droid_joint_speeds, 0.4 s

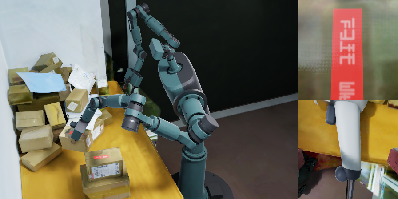R joints 57 43 51 115 -81 -39 1, 409 -535 82, 42 18 -89, 39 -92 0, 86. L joints -62 83 44 -90 -118 36 -44, 721 122 256, 40 -27 -88, -40 -91 9, 75. Base. Head 0 72. Camera 541 1434 1350, -12 -82 -56, -99 14 0

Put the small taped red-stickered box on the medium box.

[0.00, 0.00, 0.00, 0.00, 0.00, 0.00, 0.00, 0.00, -0.67, -0.19, 0.01, -0.43, -0.28, 0.22, -0.55, 0.26, 0.000, 0.000, 0.000, 0.00, 0.00]
